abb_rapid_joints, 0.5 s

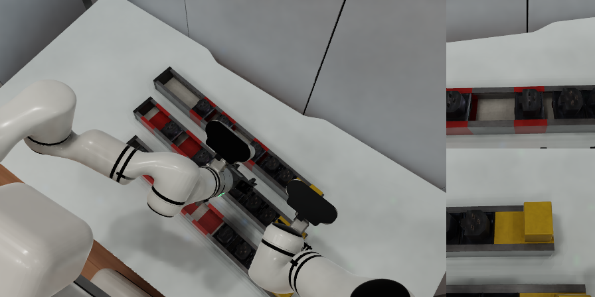R joints 72 75 -3 93 49 -41 -74, 385 -218 72, 33 -4 -94, -13 -99 -1, 36. L joints -77 -118 142 62 -32 -67 -83, 429 -52 105, 53 -8 -84, -15 -99 0, 45. Camera 135 -207 990, 33 24 -91, 58 -81 0
T_ROB_R: MoveAbsJ [71.5,75.1,-3.4,93.3,48.9,-41.0,-74.1], vmax, fine, tool0;
T_ROB_R: g_MoveTo 36.3;
T_ROB_L: MoveAbsJ [-76.8,-118.2,142.1,61.6,-32.1,-67.5,-82.9], vmax, fine, tool0;
T_ROB_L: g_MoveTo 45.0;

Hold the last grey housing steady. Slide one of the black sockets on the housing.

T_ROB_R: MoveAbsJ [76.5,73.0,-1.6,92.3,49.9,-43.1,-74.3], vmax, fine, tool0;
T_ROB_R: g_MoveTo 49.8;
T_ROB_L: MoveAbsJ [-73.9,-116.7,145.0,49.9,-23.8,-51.7,-82.4], vmax, fine, tool0;
T_ROB_L: g_MoveTo 48.4;
